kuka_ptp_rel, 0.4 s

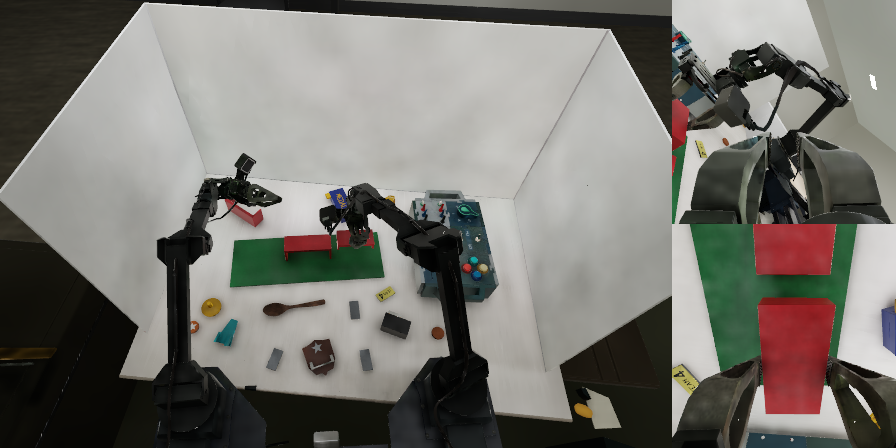R joints 20 38 -11 1 63 -70, 463 -110 78, -1 3 -100, 100 0 -1, 56. L joints 2 63 -41 -91 116 48, 492 117 251, -37 -91 17, -39 32 86, 20. Camera -167 -8 1059, 57 -4 -82, -6 -100 1

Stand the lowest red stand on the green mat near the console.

R: PTP_REL {A1 0.01, A2 2.02, A3 1.10, A4 -0.62, A5 -3.06, A6 0.67}
R: GRIP(14.9)
L: GRIP(20.4)
